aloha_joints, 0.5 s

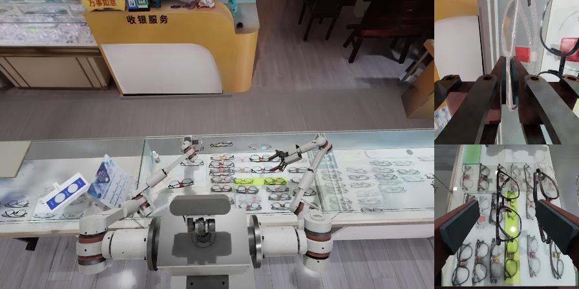R joints 131 -77 -62 -71 36 129 -99, 494 -353 76, 0 66 -75, 100 1 0, 65. L joints -119 -95 143 -82 11 80 35, 698 118 35, 63 1 -78, -78 -1 -63, 5. Camera -165 -45 1338, 54 0 -84, -2 -100 -1
[-2.082, -1.655, 2.495, -1.430, 0.196, 1.397, 0.617, 0.06, 2.292, -1.341, -1.082, -1.239, 0.624, 2.250, -1.721, 0.84]

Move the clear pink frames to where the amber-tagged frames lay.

[-2.102, -1.657, 2.489, -1.464, 0.180, 1.441, 0.632, 0.00, 2.292, -1.341, -1.082, -1.239, 0.624, 2.250, -1.721, 0.86]
